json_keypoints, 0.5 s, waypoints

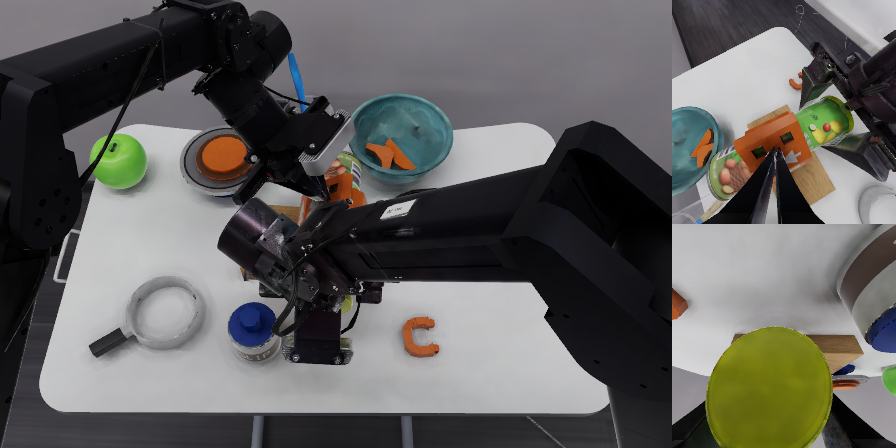R 293 -7 75, 47 -6 -88, 7 100 -3, 67. L 365 -2 138, -33 -57 -75, -84 54 -4, 0. Camera -33 -27 708, 53 1 -85, 0 -100 -1
{"right": {"points": [235.9, -0.1, 180.4, 289.5, -50.5, 76.1, 295.9, 35.8, 73.7]}, "left": {"points": [405.0, 66.3, 228.5, 357.0, 3.4, 137.7, 373.7, -7.4, 138.5]}}

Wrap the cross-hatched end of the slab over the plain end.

{"right": {"points": [236.4, 1.0, 181.4, 289.5, -39.3, 75.6, 293.8, 30.6, 74.4]}, "left": {"points": [404.7, 57.6, 228.4, 356.9, -10.5, 141.4, 373.6, -21.3, 142.9]}}
